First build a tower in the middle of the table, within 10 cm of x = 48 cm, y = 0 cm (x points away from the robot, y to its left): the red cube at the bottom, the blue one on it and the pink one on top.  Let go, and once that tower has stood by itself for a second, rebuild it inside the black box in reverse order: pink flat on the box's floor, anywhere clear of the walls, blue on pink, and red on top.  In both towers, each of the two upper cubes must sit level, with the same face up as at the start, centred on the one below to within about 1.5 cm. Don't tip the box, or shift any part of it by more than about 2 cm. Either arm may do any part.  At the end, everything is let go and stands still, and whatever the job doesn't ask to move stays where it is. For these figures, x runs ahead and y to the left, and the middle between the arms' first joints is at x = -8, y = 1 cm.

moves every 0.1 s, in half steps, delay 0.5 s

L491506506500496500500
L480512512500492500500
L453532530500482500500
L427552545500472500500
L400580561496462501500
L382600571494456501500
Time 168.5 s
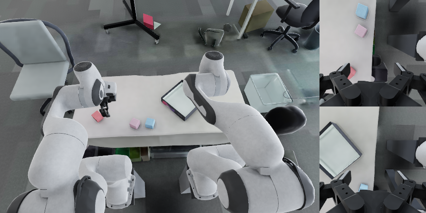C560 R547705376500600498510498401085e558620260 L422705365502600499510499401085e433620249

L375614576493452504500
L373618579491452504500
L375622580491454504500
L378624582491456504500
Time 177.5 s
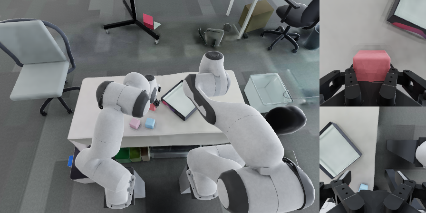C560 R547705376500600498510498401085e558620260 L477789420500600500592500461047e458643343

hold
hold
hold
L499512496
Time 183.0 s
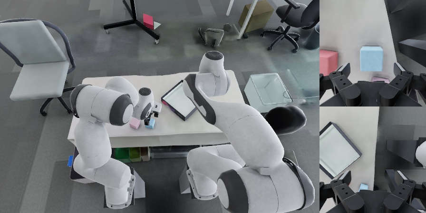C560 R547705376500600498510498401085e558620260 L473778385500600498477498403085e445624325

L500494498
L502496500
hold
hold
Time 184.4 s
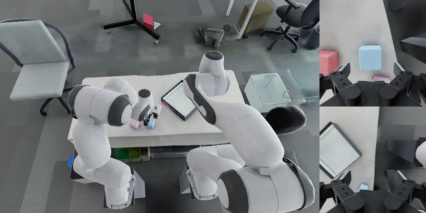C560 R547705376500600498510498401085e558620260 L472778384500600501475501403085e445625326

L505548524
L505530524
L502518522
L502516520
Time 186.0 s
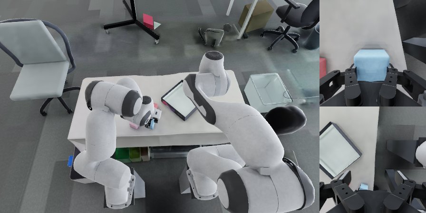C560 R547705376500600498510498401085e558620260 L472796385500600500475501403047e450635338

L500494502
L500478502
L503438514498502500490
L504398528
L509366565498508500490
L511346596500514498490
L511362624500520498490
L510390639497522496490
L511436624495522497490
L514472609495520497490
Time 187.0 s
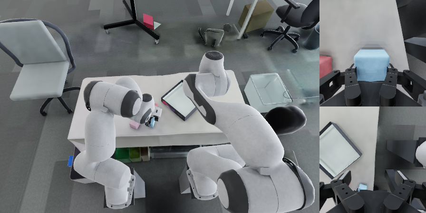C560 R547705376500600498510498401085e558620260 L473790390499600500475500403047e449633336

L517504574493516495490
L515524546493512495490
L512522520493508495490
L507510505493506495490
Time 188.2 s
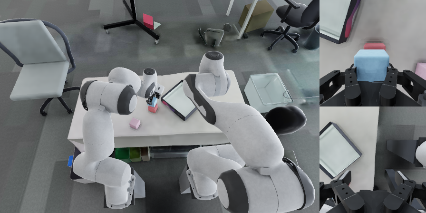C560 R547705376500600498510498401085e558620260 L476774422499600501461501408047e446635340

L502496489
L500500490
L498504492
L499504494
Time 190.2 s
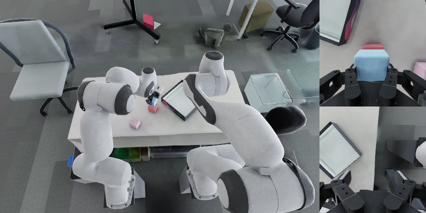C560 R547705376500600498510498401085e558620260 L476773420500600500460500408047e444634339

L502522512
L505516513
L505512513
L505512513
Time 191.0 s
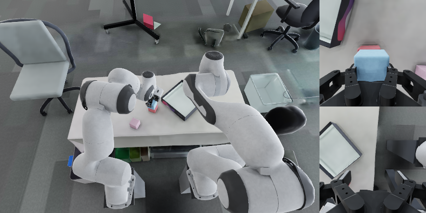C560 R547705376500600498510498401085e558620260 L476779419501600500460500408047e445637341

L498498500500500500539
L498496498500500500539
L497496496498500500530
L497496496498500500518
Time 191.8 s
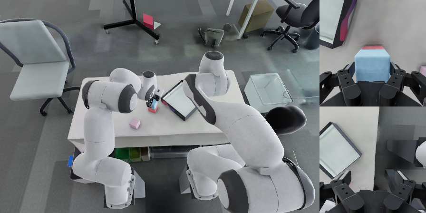C560 R547705376500600498510498401085e558620260 L477781421501600500460500408079e446638343

L497496496
L500496498
L502496498
L502496498
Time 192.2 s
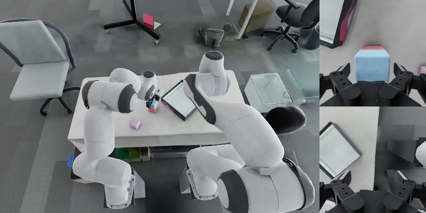C560 R547705376500600498510498401085e558620260 L477781421501600500460500408085e446638343

L502484498
L500472498
L500436498
L500404498
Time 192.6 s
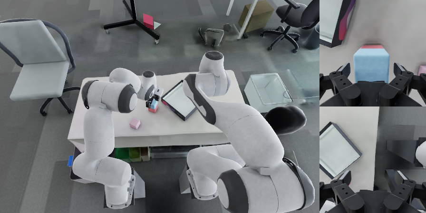C560 R547705376500600498510498401085e558620260 L476781421501600499460500408085e445638343

L474388471
L450384443502502500500
L417426402
L392468369500504498500
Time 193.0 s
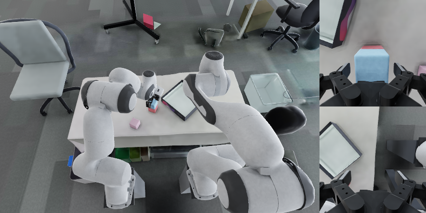C560 R547705376500600498510498401085e558620260 L477778421501600499460499408085e444636341

L382512350500506498500
L384540350501506496500
L397556364503504493500
L406562376505504493500
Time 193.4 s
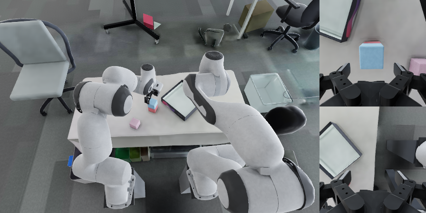C560 R547705376500600498510498401085e558620260 L472763419499600500460500409085e441628332

L425558403505502495500
L440554424505500495500
L462542453505500497500
L478534474505500497500
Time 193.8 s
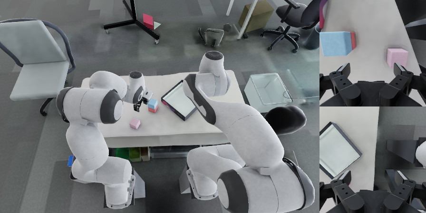C560 R547705376500600498510498401085e558620260 L454766399498600498457497410085e436621323

L490524492
L494518499
L495514503
L495514503
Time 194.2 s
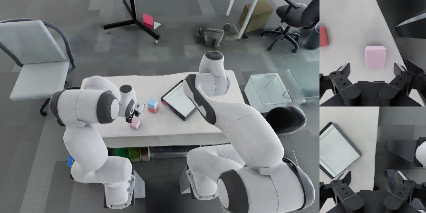C560 R547705376500600498510498401085e558620260 L443775385499600498456498410085e433621321

L495512503
L495512503
L496512499
L497510496
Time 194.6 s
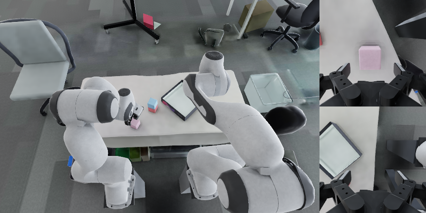C560 R547705376500600498510498401085e558620260 L443776384499600498456498410085e433621322

L502506498
L506500499
L506498501
L504496501
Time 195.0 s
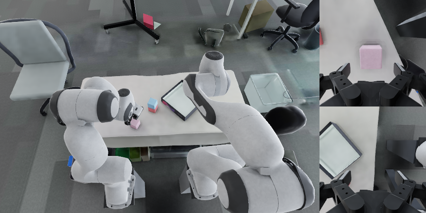C560 R547705376500600498510498401085e558620260 L442777385500600500456500410085e433621323

L500496502
L498496500
L498496500
L498496500
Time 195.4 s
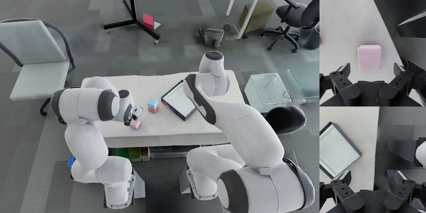C560 R547705376500600498510498401085e558620260 L442778384500600500456500410085e433622324

L500496500
L500496500
L500496500
L501510504
L501522506500498500500
L503556505
L503588505
L505606505
L505614505
L506594509
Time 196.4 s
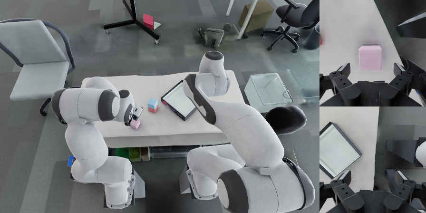C560 R547705376500600498510498401085e558620260 L442778384500600500456500410085e433623325

L505574513
L505546513
L505526513
L506514511
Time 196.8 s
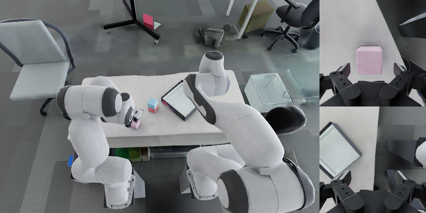C560 R547705376500600498510498401085e558620260 L442789384501600501456501410085e434628333

L506510509
L506510507500498500460
L505512505500496500460
L503512504500498500460
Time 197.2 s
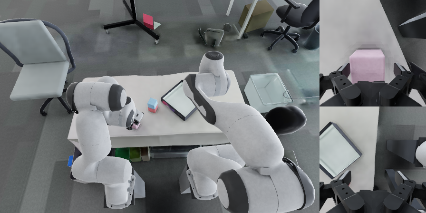C560 R547705376500600498510498401085e558620260 L442795384500600500456500410085e435633340

L502510502498498500460
L500508500500500500460
L500506500500500500460
L500504500500500500460
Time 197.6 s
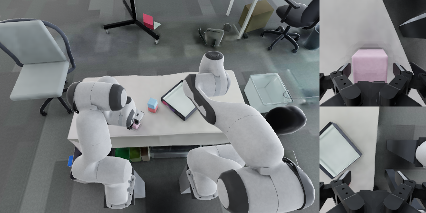C560 R547705376500600498510498401085e558620260 L443796385500600500457500410060e436634340

L500504500500500500460
hold
hold
hold
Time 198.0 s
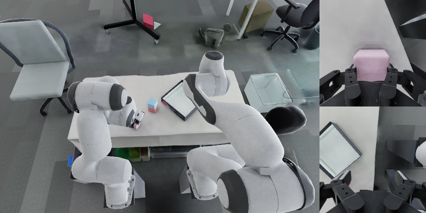C560 R547705376500600498510498401085e558620260 L443796385500600500458500409047e436634341

hold
L500490500
L500478500
L505442503
L508406509
L527366525
L545332540
L565322558
L577328568500496500490
L589354576
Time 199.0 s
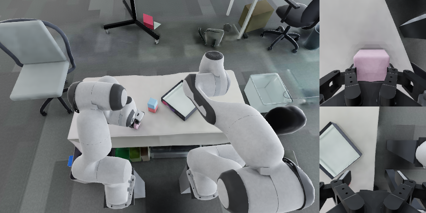C560 R547705376500600498510498401085e558620260 L443795386500600500457501410047e436632338

L600380580495494497490
L606410583495494497490
L607430585493494495490
L597456574493496495490
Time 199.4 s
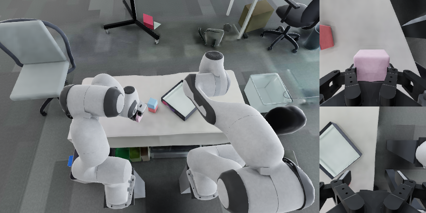C560 R547705376500600498510498401085e558620260 L452772399499600502457501410047e436624328

L584478565493496495490
L560496543493498495490
L542506524493498495490
L524500505493498497490
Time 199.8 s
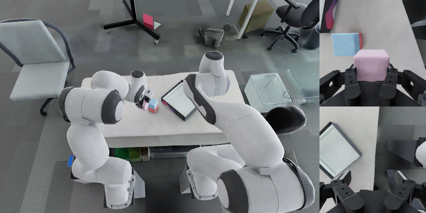C560 R547705376500600498510498401085e558620260 L467758413498600503459502409047e439623325

L513490495493498497490
L510478490495498497490
L508472488
L507470486
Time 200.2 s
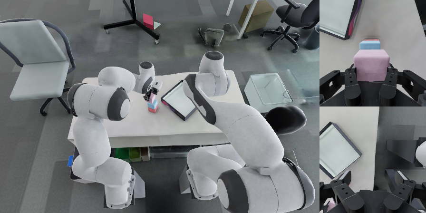C560 R547705376500600498510498401085e558620260 L475759421499600503459502409047e442627330

L507470484
L507472484
L507476484
L502482487
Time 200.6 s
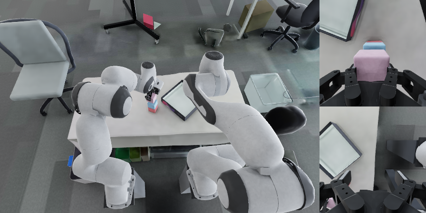C560 R547705376500600498510498401085e558620260 L476761422499600502460501408047e443629333

L498490490
L494500491
L494506493
L495506495
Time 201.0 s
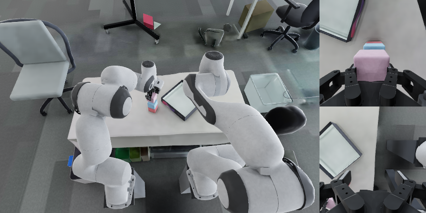C560 R547705376500600498510498401085e558620260 L477758422500600500461500408047e443628332

L498504498
hold
L501500504
L503498504
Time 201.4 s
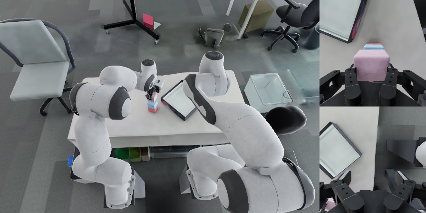C560 R547705376500600498510498401085e558620260 L477757421500600500461500408047e442627331

L503498504
hold
hold
hold
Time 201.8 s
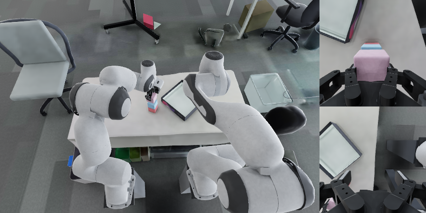C560 R547705376500600498510498401085e558620260 L476758420500600499461499408047e442627331

hold
hold
L498516500
L498530500
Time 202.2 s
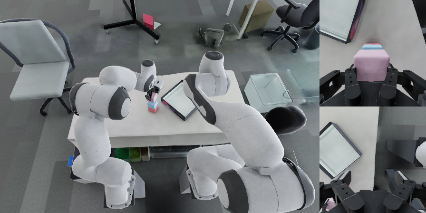C560 R547705376500600498510498401085e558620260 L477757421500600500460500408047e442627331

L498546500
L498558502
L499558506
L500552510
L500538512
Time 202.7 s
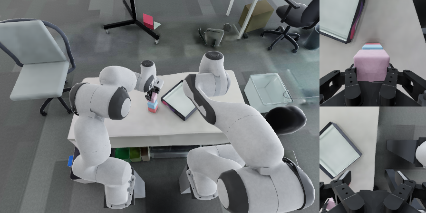C560 R547705376500600498510498401085e558620260 L477758420501600500461501408047e442627331

L499526515
L499518516
L499514516
L499512516
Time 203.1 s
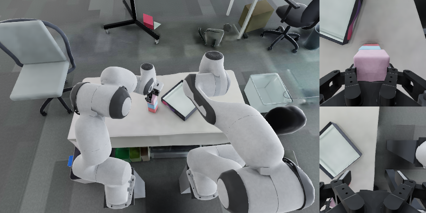C560 R547705376500600498510498401085e558620260 L477764419501600500461501408047e442628333

L501512514
L500508512
L502506508
L501502504501502504538
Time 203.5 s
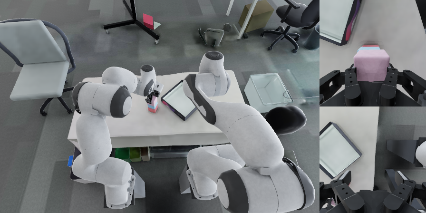C560 R547705376500600498510498401085e558620260 L477765419502600500461501408047e443630334

L500498500500502502538
L499496496498500502538
L499496496498500502530
L497496496498500502518
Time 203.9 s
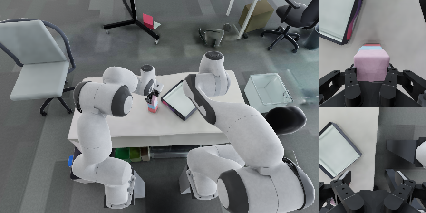C560 R547705376500600498510498401085e558620260 L477767421501600500461500408047e443631336

L497498495498498500506
L499498494
L499498494
L499496496
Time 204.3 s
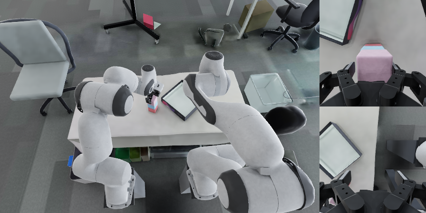C560 R547705376500600498510498401085e558620260 L477767421501600500460501409082e443631336

L500496498
L500496498
L500496498
L500496498
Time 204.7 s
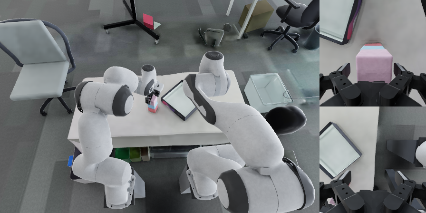C560 R547705376500600498510498401085e558620260 L477767421500600500460500408085e443631336

L500482498
L500468498
L500430498
L501394496
R489502506500502500500 L466374482
R478506513500504500500 L432366467
R449514533500510500500 L385398448
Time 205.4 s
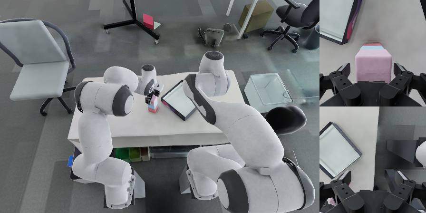C560 R547705376500600498510498401085e558620260 L476766421500600499460499408085e443630335

R418524551500516500500 L353434430
R382536575500522500500 L334474417499504494500
R359546592498526502500 L329498412499504494500
R348554604496528503500 L336514413501504494500
